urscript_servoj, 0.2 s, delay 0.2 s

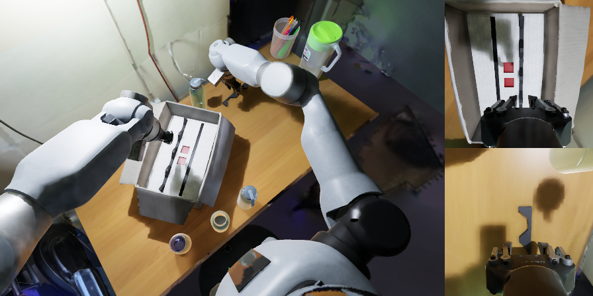R joints -159 -68 66 31 30 4 -62, 641 -464 45, 2 -25 -97, 99 12 -1, 52. L joints -56 -80 105 -87 46 -45 3, 525 -54 241, 16 -21 -96, 80 60 0, 23. Camera 147 11 963, 30 -25 -92, -63 -77 0
servoj([-2.7701, -1.1805, 1.1535, 0.5372, 0.5311, 0.0651, -1.0738]) # right
rq_move(125) # right
servoj([-0.9822, -1.3936, 1.8359, -1.5208, 0.8100, -0.7908, 0.0503]) # left
rq_move(198) # left

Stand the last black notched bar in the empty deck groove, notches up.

servoj([-2.7872, -1.1872, 1.1555, 0.5117, 0.5337, 0.0755, -1.0728]) # right
rq_move(126) # right
servoj([-0.9889, -1.3990, 1.8436, -1.5198, 0.8065, -0.7867, 0.0429]) # left
rq_move(195) # left
